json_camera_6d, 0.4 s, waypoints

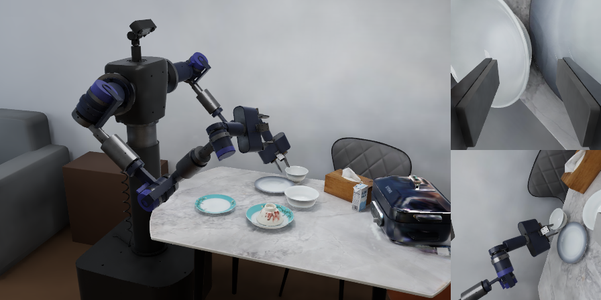R 156 -74 1569, 61 -3 80, 15 99 -8, 90. L 296 88 2145, 46 76 45, -82 56 -11, 38. Camera 907, 0 -94 -34
{"right": {"position": [0.156, -0.074, 1.569], "rotation": [0.782, -0.167, -0.601, 0.148, 0.986, -0.081], "gripper": 0.090}, "left": {"position": [0.296, 0.088, 2.145], "rotation": [0.335, 0.323, -0.885, -0.822, 0.560, -0.106], "gripper": 0.038}}

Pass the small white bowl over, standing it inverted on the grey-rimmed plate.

{"right": {"position": [0.156, -0.070, 1.574], "rotation": [0.787, -0.164, -0.595, 0.143, 0.986, -0.082], "gripper": 0.090}, "left": {"position": [0.302, 0.098, 2.152], "rotation": [0.334, 0.325, -0.885, -0.822, 0.559, -0.105], "gripper": 0.037}}
